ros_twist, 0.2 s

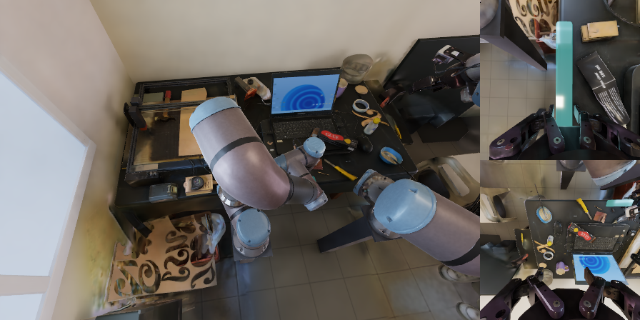R 370 -360 414, 48 1 -88, 1 100 2, 88. L 232 57 15, 0 0 -100, 100 2 0, 47. Camera -154 377 952, 50 -7 -87, -12 -99 1

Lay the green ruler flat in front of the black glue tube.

right_twist: {linear: {x: 0.000, y: 0.000, z: 0.000}, angular: {x: 0.00, y: 0.00, z: 0.00}}
right_gripper: {position: 0.088}
left_twist: {linear: {x: 0.000, y: -0.001, z: 0.020}, angular: {x: 0.00, y: 0.00, z: 0.00}}
left_gripper: {position: 0.054}
